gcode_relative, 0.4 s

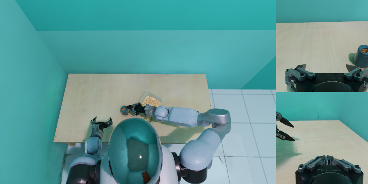R 466 48 112, 43 78 -45, 90 -43 11, 7. L 413 222 95, 79 -9 -60, -14 -99 -2, 104. Camera -42 -8 1335, 45 -3 -89, -10 -100 -2

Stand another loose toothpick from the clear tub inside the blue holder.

T1 G91 G1 X0.5 Y-55.4 Z-0.6 A-17.0 B8.8 C2.8 S6.4
